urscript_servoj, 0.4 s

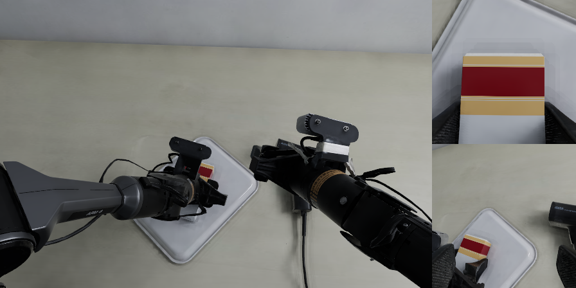R joints 50 71 -39 -34 20 74, 280 -108 212, 67 34 -66, 9 -92 -38, 87. L joints -54 111 -51 56 20 -86, 294 51 32, 48 -10 -87, -24 -97 -2, 66. Camera 13 -21 704, 50 4 -87, 9 -100 0
servoj([0.8707, 1.2450, -0.6892, -0.6008, 0.3421, 1.2931]) # right
rq_move(28) # right
servoj([-0.9355, 1.9289, -0.8845, 0.9692, 0.3526, -1.5050]) # left
rq_move(83) # left

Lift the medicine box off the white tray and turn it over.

rq_move(26) # right
servoj([-0.9355, 1.9291, -0.8845, 0.9726, 0.3526, -1.5088]) # left
rq_move(120) # left
